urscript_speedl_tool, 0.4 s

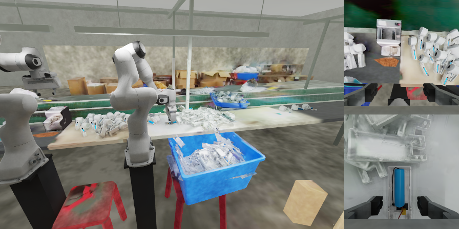R -14 532 1172, 0 100 -1, 27 -1 -96, 56. L -854 244 988, 2 100 2, 97 -2 23, 78. Camera 559, 0 37 93, 100 0 0

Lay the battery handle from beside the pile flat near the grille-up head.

speedl(in_tool([0.001, 0.000, 0.027, 0.00, 0.00, 0.00]), a=5) # right
rq_move(69) # right
speedl(in_tool([0.000, 0.000, 0.000, 0.00, 0.00, 0.00]), a=5) # left
rq_move(1) # left
